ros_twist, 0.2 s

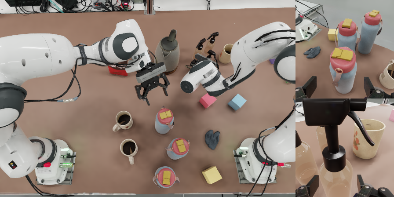R 515 -333 45, 69 -48 -54, -57 -82 1, 72. L 203 -21 257, -65 -35 -67, -47 88 0, 85. Camera -89 8 1036, 36 2 -93, -1 -100 -2

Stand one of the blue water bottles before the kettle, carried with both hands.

right_twist: {linear: {x: -0.026, y: 0.017, z: 0.021}, angular: {x: 0.00, y: 0.00, z: 0.00}}
right_gripper: {position: 0.072}
left_twist: {linear: {x: 0.000, y: 0.000, z: 0.000}, angular: {x: 0.00, y: 0.00, z: 0.00}}
left_gripper: {position: 0.086}
